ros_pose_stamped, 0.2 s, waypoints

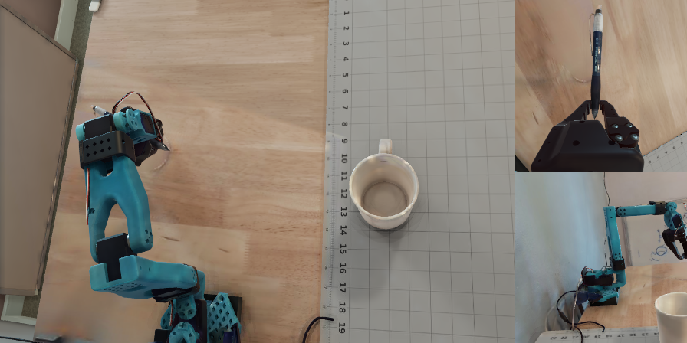R 224 70 88, 23 7 -97, 90 -40 18, 11. Camera 7 -250 742, 25 25 -94, 9 -97 -23
pose: {position: {x: 0.2244, y: 0.0698, z: 0.0879}, orientation: {x: 0.829, y: 0.546, z: 0.116, w: 0.032}}
gripper: {position: 0.0108}

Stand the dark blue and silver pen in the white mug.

pose: {position: {x: 0.2208, y: 0.0330, z: 0.1116}, orientation: {x: 0.798, y: 0.580, z: 0.150, w: 0.071}}
gripper: {position: 0.0000}
